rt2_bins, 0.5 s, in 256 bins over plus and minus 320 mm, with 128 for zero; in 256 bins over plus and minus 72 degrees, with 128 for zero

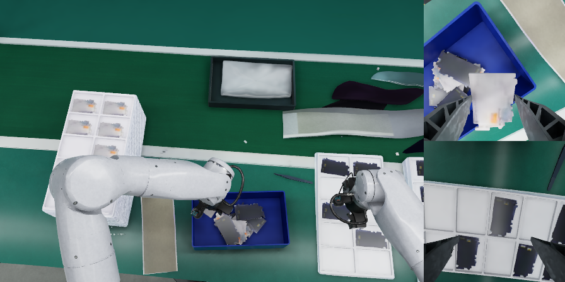R 320 -401 143, 0 0 -100, 100 5 0, 82. L 327 10 152, -1 2 -100, 55 84 1, 50. Camera 74 -14 1277, 37 2 -93, 3 -100 -1

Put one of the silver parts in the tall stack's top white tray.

0 128 128 128 128 128 128 2 148 179 148 129 125 192 132
